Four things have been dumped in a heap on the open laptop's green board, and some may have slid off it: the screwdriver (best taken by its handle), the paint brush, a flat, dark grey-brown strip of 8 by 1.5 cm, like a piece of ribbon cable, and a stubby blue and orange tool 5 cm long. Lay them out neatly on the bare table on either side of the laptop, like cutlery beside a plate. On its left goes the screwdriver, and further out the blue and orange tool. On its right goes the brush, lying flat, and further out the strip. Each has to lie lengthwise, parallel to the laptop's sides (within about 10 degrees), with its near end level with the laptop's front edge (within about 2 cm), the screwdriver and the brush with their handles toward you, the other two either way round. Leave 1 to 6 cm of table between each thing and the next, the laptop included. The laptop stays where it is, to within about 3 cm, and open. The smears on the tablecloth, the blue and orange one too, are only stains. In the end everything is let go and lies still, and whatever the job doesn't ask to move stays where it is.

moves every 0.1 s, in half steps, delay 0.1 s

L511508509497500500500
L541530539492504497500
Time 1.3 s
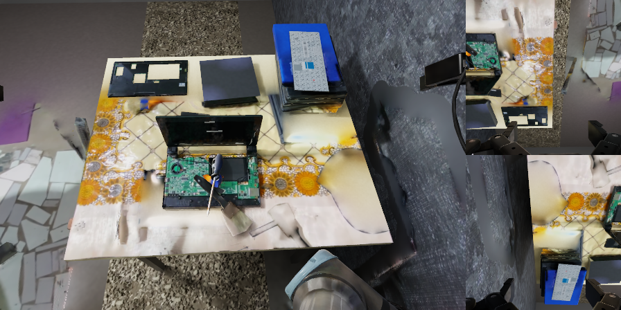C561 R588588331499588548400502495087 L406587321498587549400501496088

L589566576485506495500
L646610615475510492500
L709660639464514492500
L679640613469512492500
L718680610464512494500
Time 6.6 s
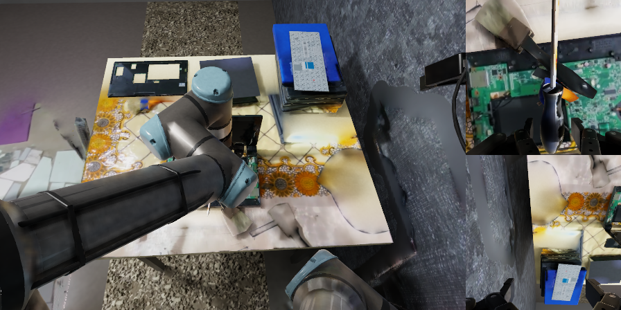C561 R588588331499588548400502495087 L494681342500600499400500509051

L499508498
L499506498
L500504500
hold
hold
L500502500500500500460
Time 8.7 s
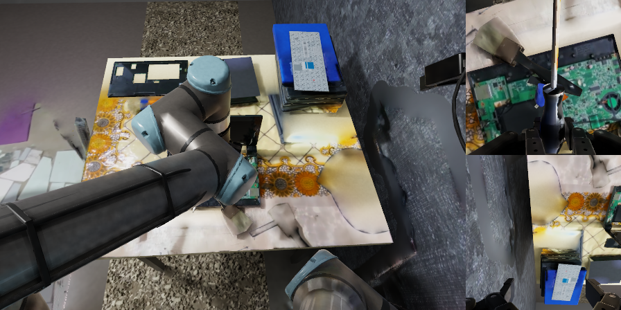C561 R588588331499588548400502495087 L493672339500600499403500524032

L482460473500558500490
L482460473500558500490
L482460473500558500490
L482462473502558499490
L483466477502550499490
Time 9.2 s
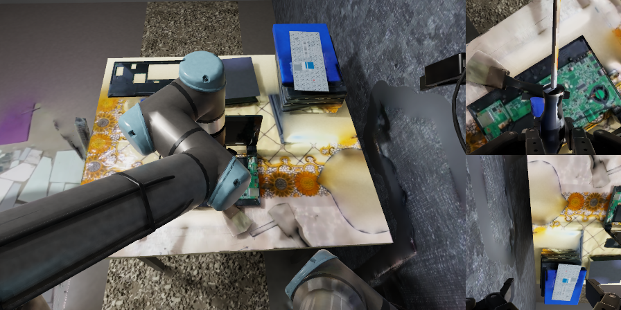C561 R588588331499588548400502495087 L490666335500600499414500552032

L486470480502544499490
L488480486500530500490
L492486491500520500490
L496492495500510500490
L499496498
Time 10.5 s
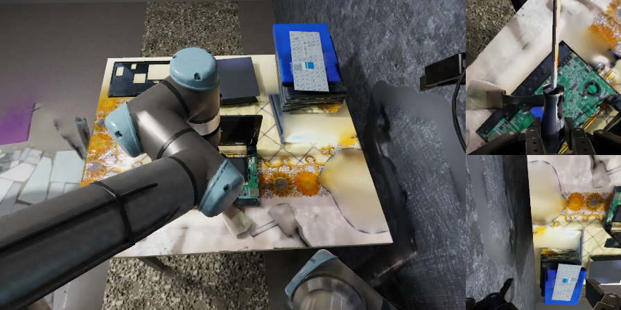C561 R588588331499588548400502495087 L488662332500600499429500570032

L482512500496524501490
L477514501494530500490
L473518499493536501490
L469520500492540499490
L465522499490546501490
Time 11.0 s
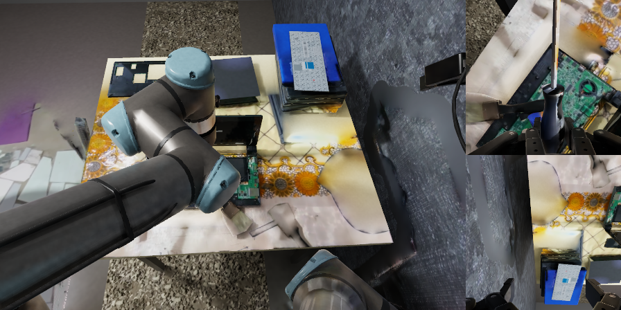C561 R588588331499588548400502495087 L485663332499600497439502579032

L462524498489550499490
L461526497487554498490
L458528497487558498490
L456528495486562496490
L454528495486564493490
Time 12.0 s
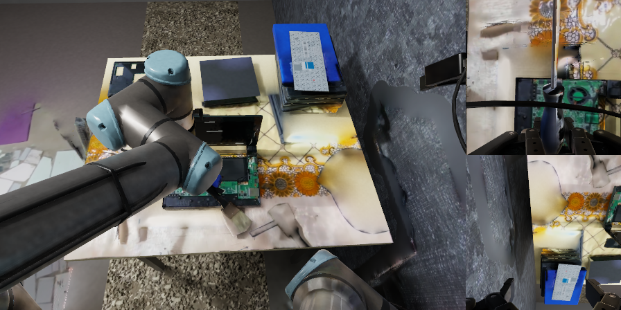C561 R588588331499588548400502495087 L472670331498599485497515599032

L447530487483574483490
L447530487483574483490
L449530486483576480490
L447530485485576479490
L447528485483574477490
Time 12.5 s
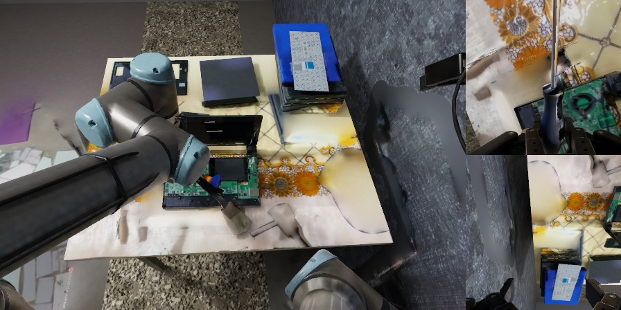C561 R588588331499588548400502495087 L465674329499597477537521591032

L449528483485574476490
L452526484485572476490
L453526482486570475490
L454526484487568472490
L456524482487566472490
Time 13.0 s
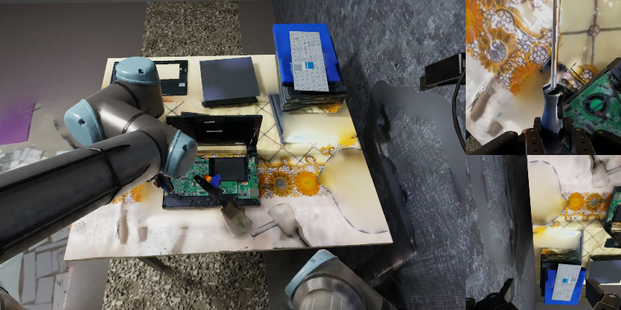C561 R588588331499588548400502495087 L457678327501595470570521568032

L457522481487564472490
L460522481489560472490
L462520483489558472490
L464520483491554474490
L467518483491550474490
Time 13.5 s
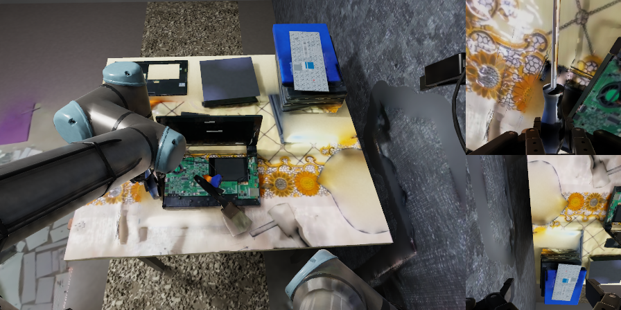C561 R588588331499588548400502495087 L451681325503593464591512540032

L470516484492546475490
L473514484493542477490
L475514487495538478490
L478512487494534481490
L481510490496530483490
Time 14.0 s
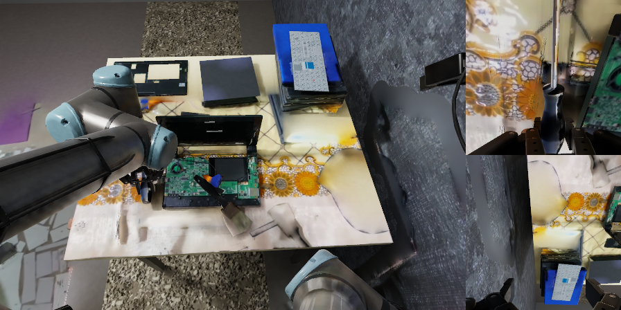C561 R588588331499588548400502495087 L447683322506591459599501517032

L484510490495524485490
L488508492497518487490
L490506495498514491490
L493504495498508494490
L496504498
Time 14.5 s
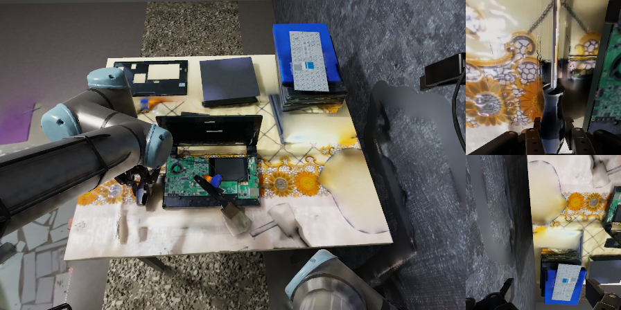C561 R588588331499588548400502495087 L445684321507590457600494504032

L497504497
hold
hold
L500504500
L500504500
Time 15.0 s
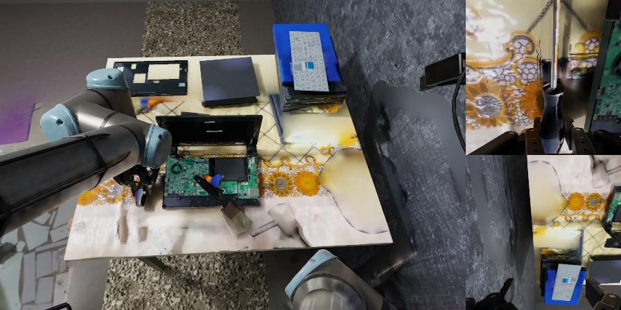C561 R588588331499588548400502495087 L444685321508590456600493503032

L500506500
L501506502
L500508500
L500508500
L500508500
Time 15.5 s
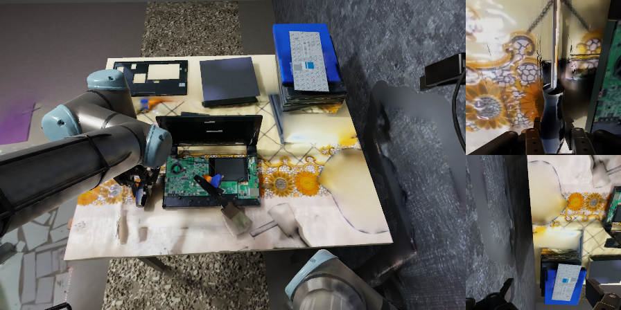C561 R588588331499588548400502495087 L444685321508589456600493503032

L500506500
L500506500
L500506500
L500506500
L500508500
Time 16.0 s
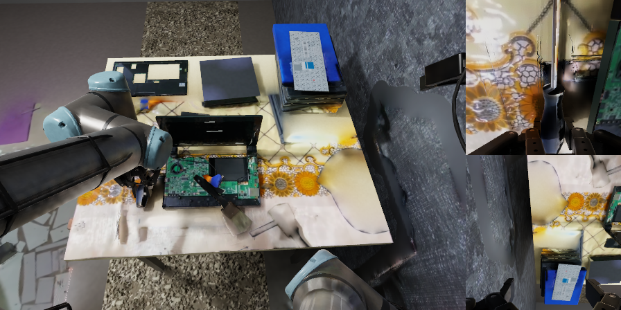C561 R588588331499588548400502495087 L444687321508589456600493503032

L500506500
L501506502
L501506502
L501508502
L500508500
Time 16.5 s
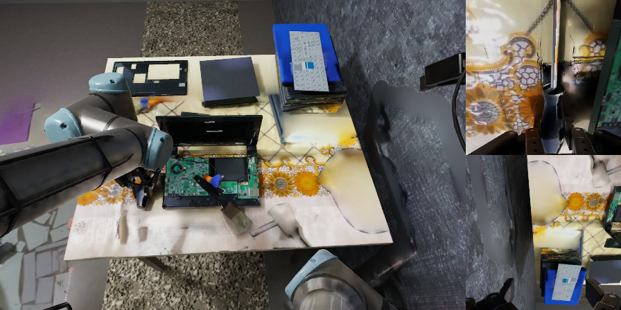C561 R588588331499588548400502495087 L444688321508589456600493503032

L500508500
L500506500
L500500500
hold
hold
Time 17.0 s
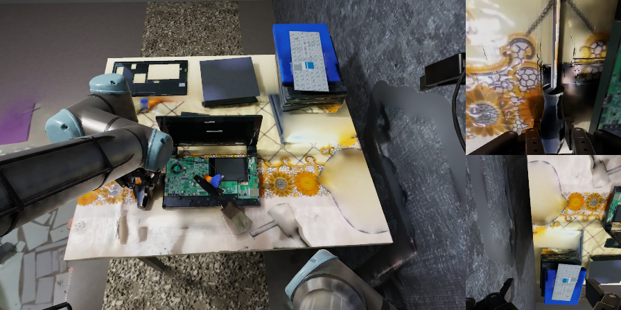C561 R588588331499588548400502495087 L444688321508590456600493503032

L499496498
L499494498
L499492498
L500490500
L500490503
L500492503
L501492504500500500518
L500494503500500500518
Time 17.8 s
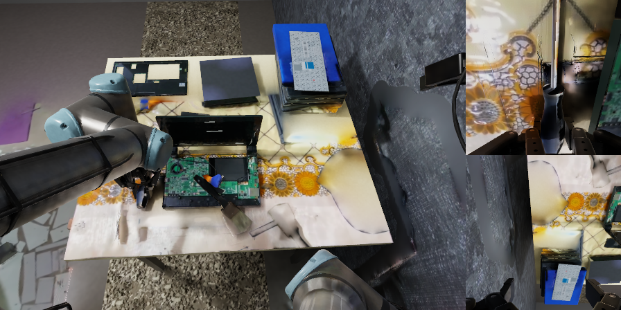C561 R588588331499588548400502495087 L444688321508589456600493503032

L500494503502500499518
L500496503502500499518
L501486507502500499516
L499478511
L496458520
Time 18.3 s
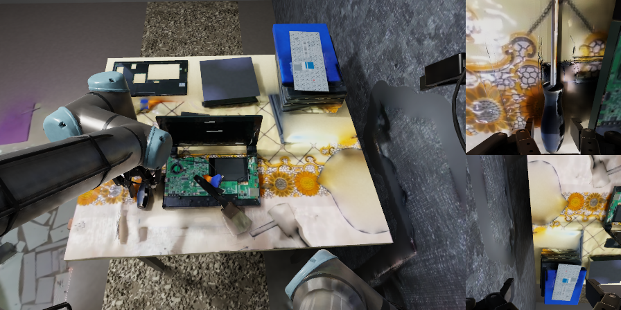C561 R588588331499588548400502495087 L444687321508589456600493503050

L491440526
L471420525
L452406520
L428394512
L410386503
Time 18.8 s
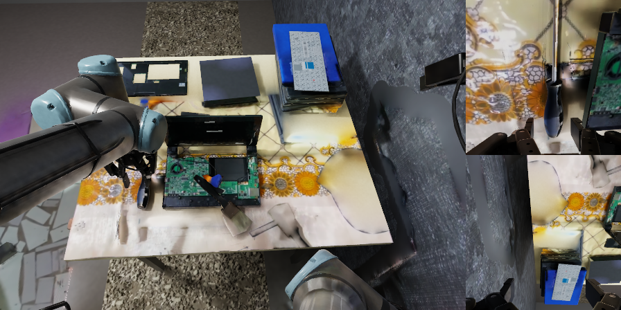C561 R588588331499588548400502495087 L441677325508589456600492503050

L399382499
L392378497
L402392497
L415406496
L441436495
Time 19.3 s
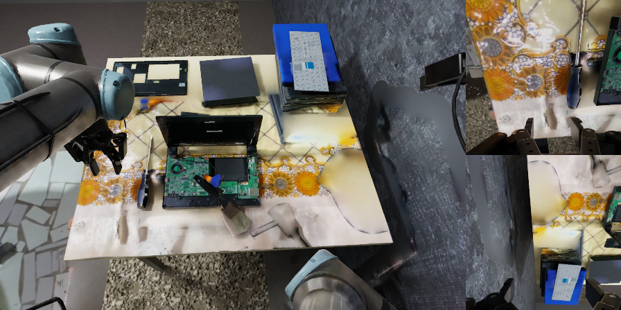C561 R588588331499588548400502495087 L427660325508590456600492503050

L462460496
L479480497
L489490499
L494496500
hold
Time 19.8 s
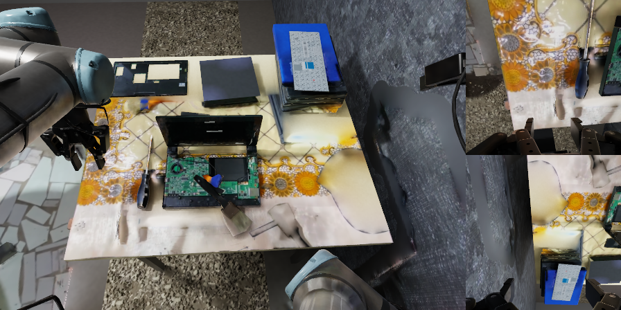C561 R588588331499588548400502495087 L421653325508589456600492503050

hold
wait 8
R497504503
R486518512496496501500
R468540527491490505500
R446570544484482506500
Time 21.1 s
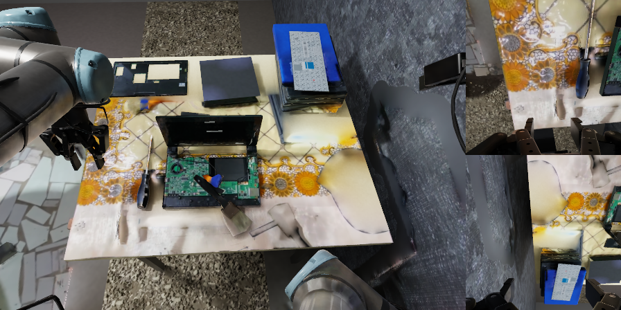C561 R588588332499588548400502495087 L421653325508590456600492503050

R416602559478474508500
R383632569472468508500
R347662571466462506500
R312688564463458503500
R345652546469466500500
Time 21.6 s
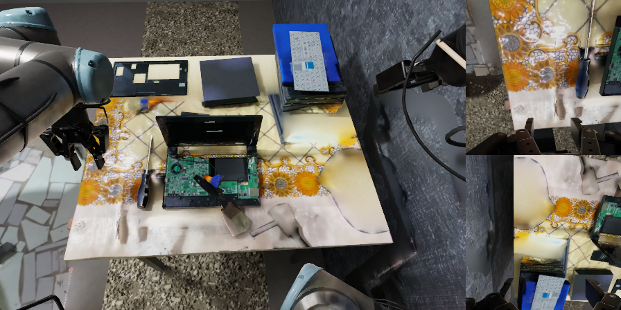C561 R574603340490593537402497481087 L421653325508589456600492503050

R322668529468462496500
R299682509467460492500
R337648500474468494500
R310670478471464488500
R294684453471460485500
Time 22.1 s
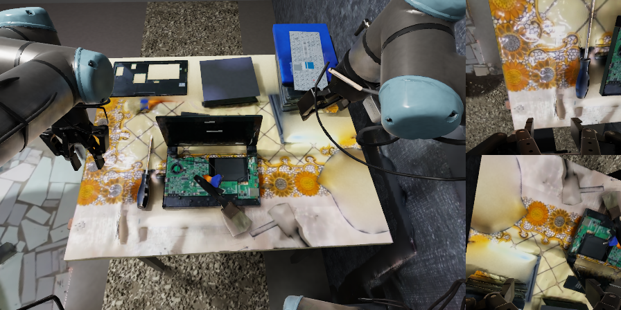C561 R548628345486597518407494463087 L421653325508589456600492503050

R335650455475468487500
R320664431476464484500
R320670407477462480500
R359636421483470483500
R359642403483468480500
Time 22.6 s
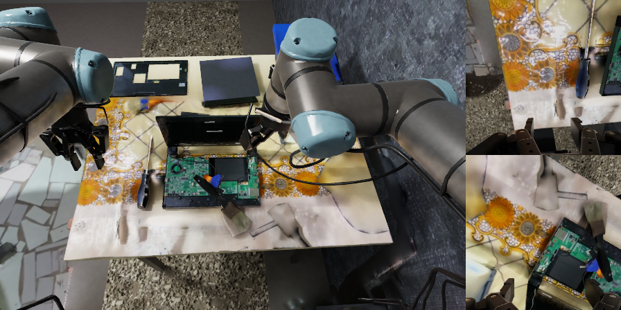C561 R520652337492600503415495447087 L421653325508589456600492503050

R369638393486470480500
R377636387487470479500
R393622391489472481500
R422594412493478485500
R451562439494486490500
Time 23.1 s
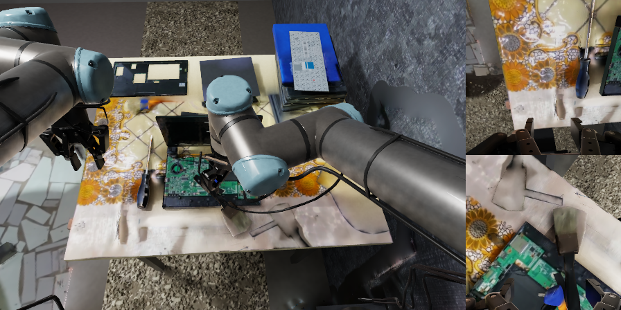C561 R501672322502600496424498435087 L421653325508589456600492503050

R473538462498492494500
R486520480
R494512490
R498508494
R499506496
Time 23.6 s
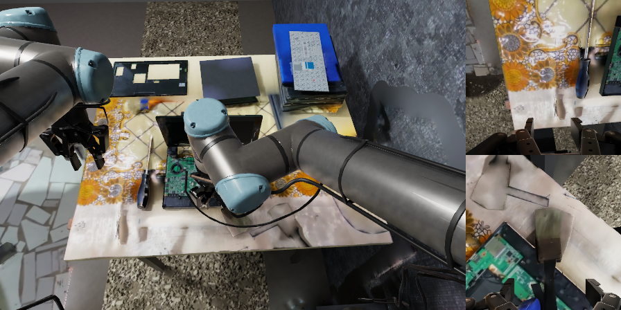C561 R496678317505600494427500431087 L421653325508589456600492503050

R500504497
hold
hold
hold
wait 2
R500500500500500500460
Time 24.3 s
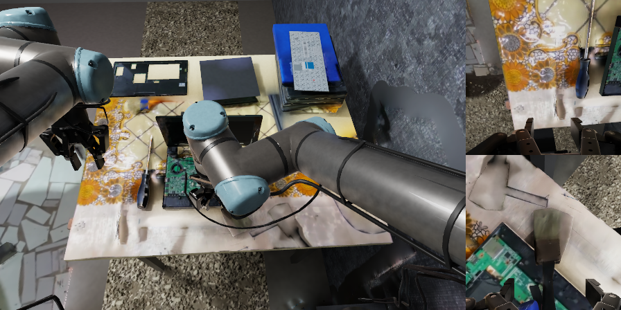C561 R496679316506600494427500431087 L421653325508589456600492503050

R500504500499500498460
R500506500499500498460
R500508500
R498508501499498498462
R498508501499498498478
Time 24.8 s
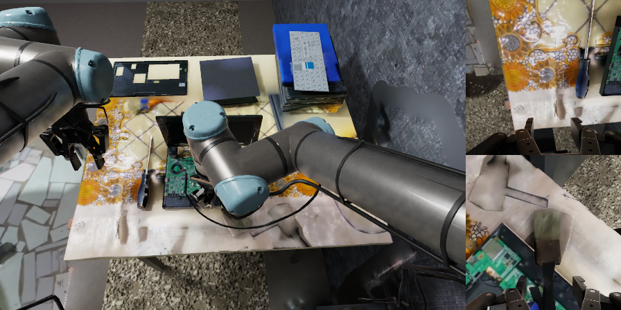C561 R496679316506600494427500431054 L421653325508589456600492503050

R498508501499498498491
R498510501499498498491
R498510501
R498510501
R498510501
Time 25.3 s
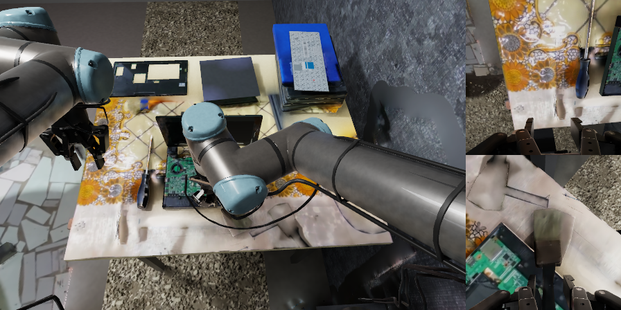C561 R496681316507599493428500431038 L421653325508589456600492503050

R500510500
R500510500
R500510497
R500508500
R500508500
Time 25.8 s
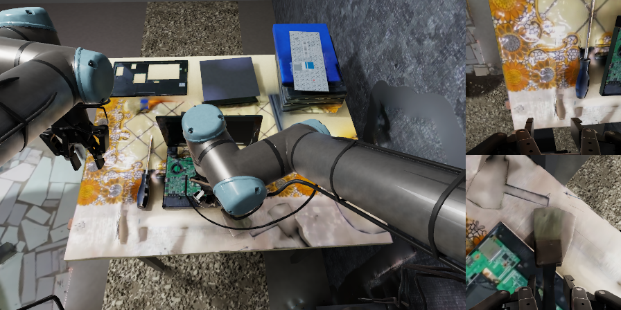C561 R496682316507599493428500431038 L421653325508589456600492503050

R500508500
R500508500
R502510499
R500510497
R500510497
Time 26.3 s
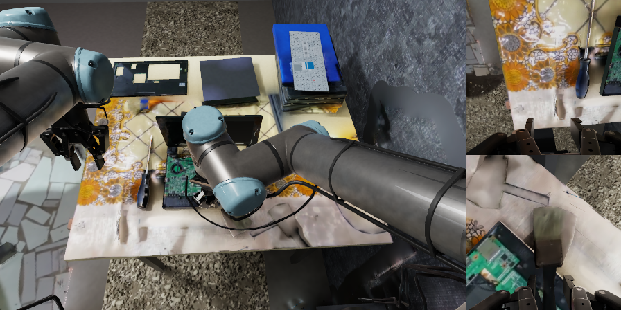C561 R496683316507599493428500431038 L421653325508589456600492503050

R500508500
R500506500
hold
hold
hold
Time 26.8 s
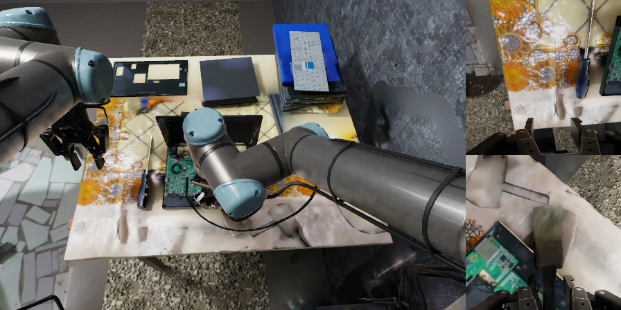C561 R496684316507599493428500431038 L421653325508589456600492503050

R500500500500500500461
R500500500500500500461
R500498500500500500461
hold
R500498500500500500473
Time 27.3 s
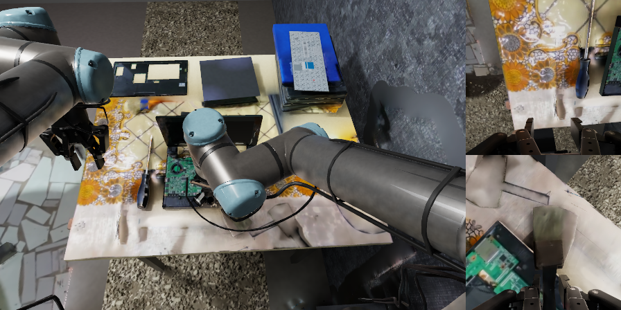C561 R496685316507599493428500431023 L421653325508589456600492503050

R500498500500500500481
R498488501500500500481
R498478501500500500481
R501456504500498500490
R503434510501496502490
R524414522500484503490
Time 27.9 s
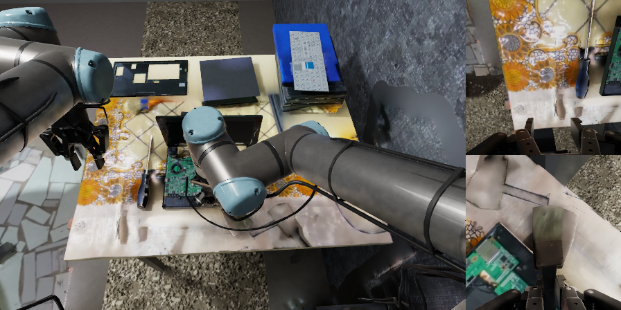C561 R497683316508599492428500430019 L421653325508589456600492503050

R543398532500472503490
R565388542498460504490
R579380549498452504490
R576390546498454504490
R569404541498460504490
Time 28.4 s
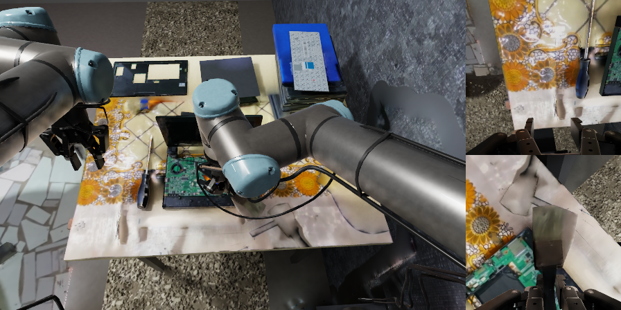C561 R503669320507599492440498420019 L421653325508589456600492503050

R549430529500472503490
R533454520500482503490
R518472511501490502490
R509484508
R504490505
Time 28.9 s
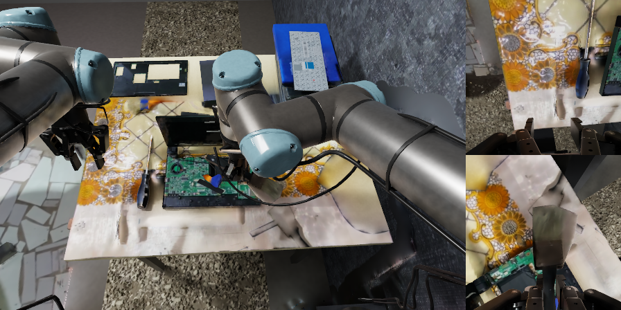C561 R510659324507599492452496412019 L421653325508589456600492503050

R501492504
R500494503
R500496503
hold
hold
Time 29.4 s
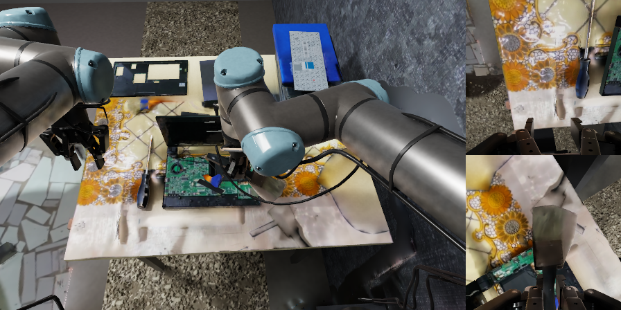C561 R511658324507600493453497412019 L421653325508589456600492503050

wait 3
R501504502500496500490
R503508503498490501490
R507510505500484503490
R509516508500476503490
R512522508500470503490
R513526512500462503490
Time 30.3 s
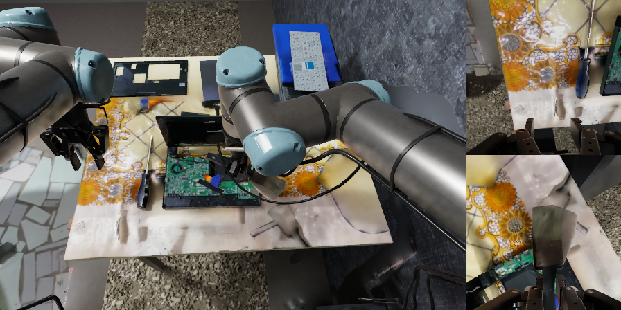C561 R511659325506600494458497409019 L421653325508589456600492503050

R517528514500456506490
R519532516500450506490
R523536517500444506490
R524538519500440506490
R525540520501434504490
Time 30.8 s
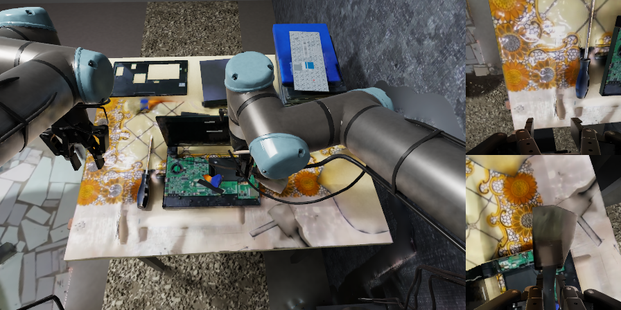C561 R514662328505600496480497402019 L421653325508589456600492503050

R527542519501430504490
R530544519502428506490
R530544519504424505490
R533546520504422505490
R534546518504420502490
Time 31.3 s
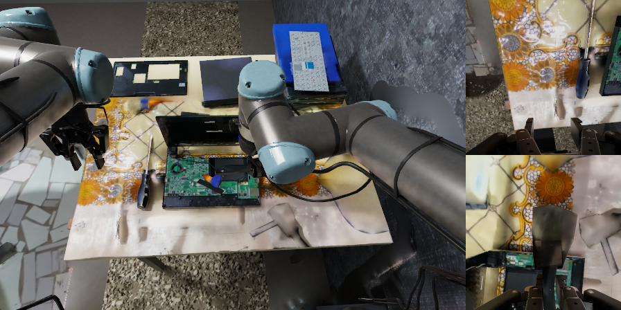C561 R518667332503600500516499401019 L421653325508589456600492503050

R534544518504418502490
R536544517504416502490
R537544516506416500490
R537544516504416499490
R537542513506418498490
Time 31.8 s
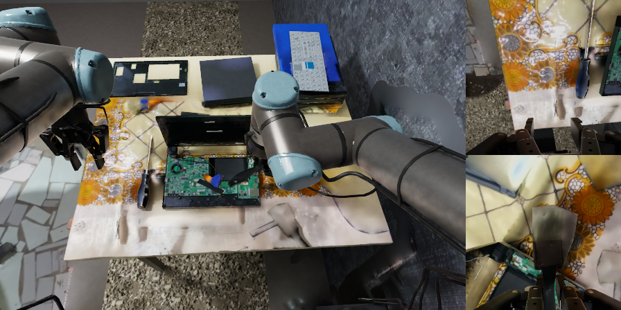C561 R523673335501600504555502417019 L421653325508589456600492503050

R536540511506418498490
R535538510506420498490
R533538508505422496490
R535536507506426495490
R534534505506428495490
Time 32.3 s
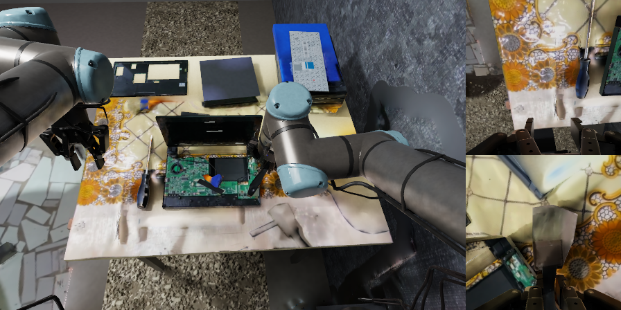C561 R528678337500600508584504447019 L421653325508589456600492503050

R532532504506432495490
R528530502506436495490
R527528501505440493490
R524526500503446495490
R521522500503452495490
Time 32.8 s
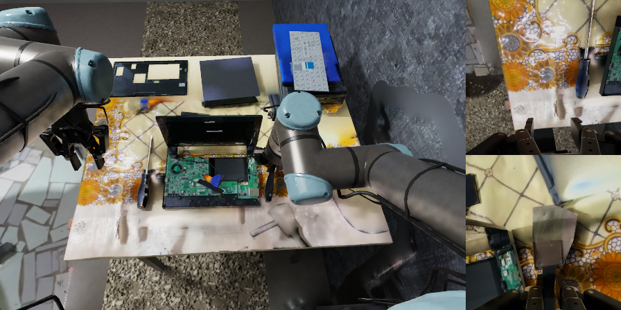C561 R533682338500599512598503479019 L421653325508589456600492503050

R518520500502458496490
R514518498502466496490
R513516497502472496490
R510514497500480497490
R506510495499488498490
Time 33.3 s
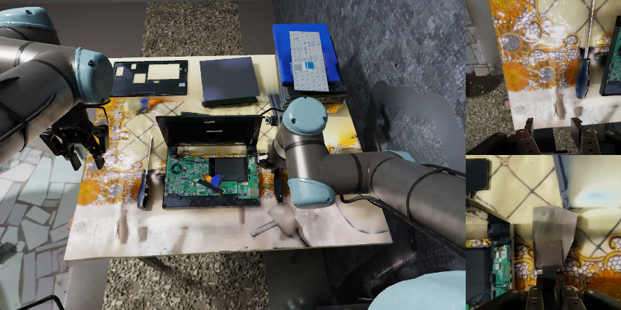C561 R535684339500599514600501499019 L421653325508589456600492503050

R505508496499492498490
R502508496
R500506497
R499506496
R499506496
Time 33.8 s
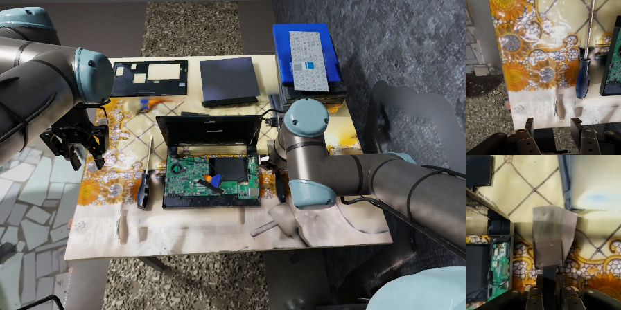C561 R536684339500599514600500504019 L421653325508589456600492503050

R500506497
R500504497
hold
hold
hold
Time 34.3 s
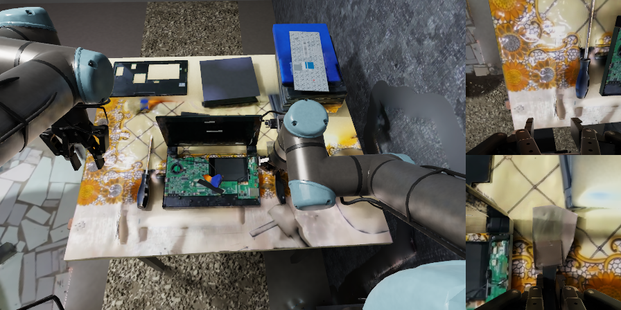C561 R536685338500599514600500504019 L421653325508589456600492503050

R498500501
R498502501
R498504501
R500506500
R500508500
R500508500
R500508500
R500508500
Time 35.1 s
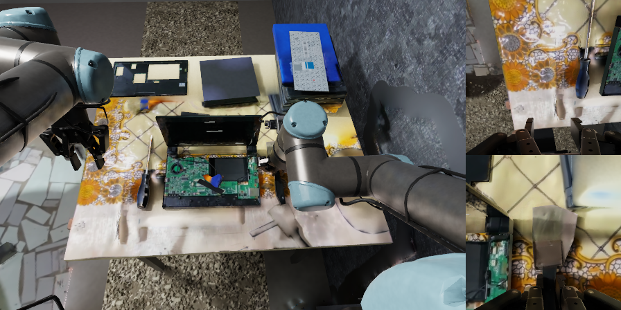C561 R536686338500599514600500504019 L421653325508589456600492503050

R500508500
R500510500
R500510500
R500510500
R500508500
